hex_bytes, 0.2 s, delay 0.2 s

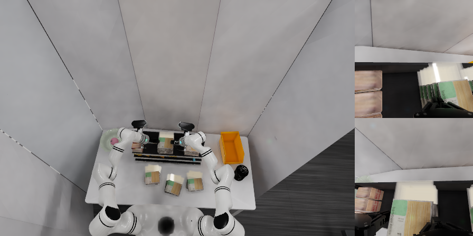R -6 1185 600, -37 86 34, 93 37 7, 0. L -119 1183 607, 41 86 30, 91 -37 -19, 0. Camera 1416, 1 83 56, 100 -1 0

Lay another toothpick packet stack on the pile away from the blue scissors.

7FB87F7E480C7FF7FDFFF7F477C7E67F77FF805FFF
